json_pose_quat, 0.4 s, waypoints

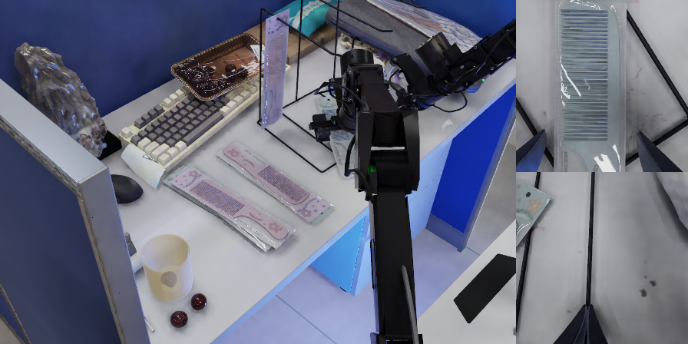R 420 -258 12, 61 10 -78, -5 -98 -17, 4. L 434 -102 17, 34 -27 -90, -58 -81 3, 77. Camera -135 694 843, 52 -49 -70, -69 -73 0
{"right": {"position": [0.420, -0.258, 0.012], "rotation": [0.072, -0.943, 0.053, -0.321], "gripper": 0.004}, "left": {"position": [0.434, -0.102, 0.017], "rotation": [0.081, 0.929, -0.296, 0.207], "gripper": 0.077}}

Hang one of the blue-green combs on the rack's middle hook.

{"right": {"rotation": [0.068, -0.944, 0.051, -0.317], "gripper": 0.000}, "left": {"position": [0.433, -0.101, 0.018], "rotation": [0.082, 0.928, -0.296, 0.209], "gripper": 0.047}}
